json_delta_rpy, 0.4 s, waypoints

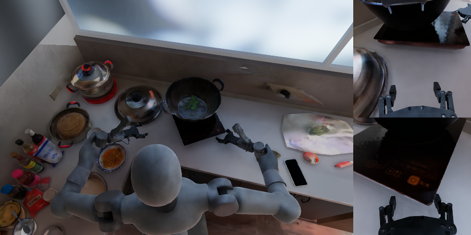R 430 -369 26, 67 62 -41, 68 -74 -1, 70. L 482 121 113, 38 -82 -43, -91 -42 0, 69. Camera -155 -46 1235, 53 -4 -85, -11 -99 -3

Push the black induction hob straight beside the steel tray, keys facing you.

{"right": {"position": {"x": -12.8, "y": 22.3, "z": 11.9}, "rotation": {"roll": 0.9, "pitch": -1.6, "yaw": -1.3}}, "left": {"position": {"x": 0.0, "y": 0.0, "z": 0.2}, "rotation": {"roll": -0.1, "pitch": 0.0, "yaw": 0.0}, "grip": 1.00}}
